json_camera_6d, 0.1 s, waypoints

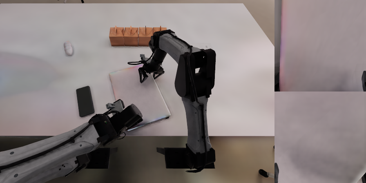R 64 -74 644, -29 65 70, 80 -24 55, 98. L -40 137 544, 21 7 98, 84 -52 -15, 98. Camera 583, 0 -43 -90
{"right": {"position": [0.064, -0.074, 0.644], "rotation": [-0.533, -0.717, 0.449, 0.796, -0.244, 0.555], "gripper": 0.098}, "left": {"position": [-0.040, 0.137, 0.544], "rotation": [-0.495, -0.853, 0.164, 0.843, -0.517, -0.145], "gripper": 0.098}}

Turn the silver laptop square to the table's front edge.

{"right": {"position": [0.034, -0.067, 0.639], "rotation": [-0.591, -0.705, 0.392, 0.715, -0.234, 0.658], "gripper": 0.098}, "left": {"position": [-0.014, 0.117, 0.528], "rotation": [-0.543, -0.825, 0.159, 0.797, -0.565, -0.214], "gripper": 0.098}}
